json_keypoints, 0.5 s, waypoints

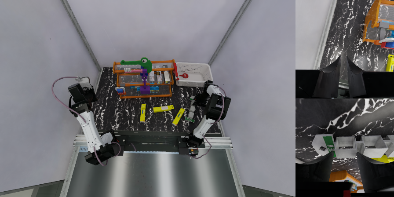R 344 -379 45, 0 1 -100, -94 34 0, 58. L 246 402 297, 80 19 -57, 23 -97 0, 14. Camera -152 17 975, 49 2 -87, 3 -100 -1
{"right": {"points": [343.9, -380.1, 165.2, 380.7, -392.6, 45.2, 307.7, -366.2, 45.2]}, "left": {"points": [150.0, 380.1, 365.2, 250.1, 385.6, 297.0, 242.2, 419.0, 296.8]}}

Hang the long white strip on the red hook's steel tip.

{"right": {"points": [343.9, -381.1, 157.6, 380.1, -392.9, 37.5, 307.8, -366.6, 37.8]}, "left": {"points": [150.4, 379.6, 365.3, 250.1, 385.0, 296.7, 242.5, 418.1, 296.6]}}
